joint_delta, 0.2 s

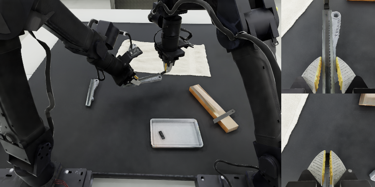R joints 29 134 116 -72 0 89, 404 -56 84, 0 -1 -100, -88 -48 0, 5. L joints -17 101 49 -5 27 34, 341 57 77, 31 -60 -74, -89 -46 0, 22. Camera -185 19 509, 73 3 -69, 4 -100 0

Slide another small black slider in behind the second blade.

R508498500500500512495 L500500500500500500478
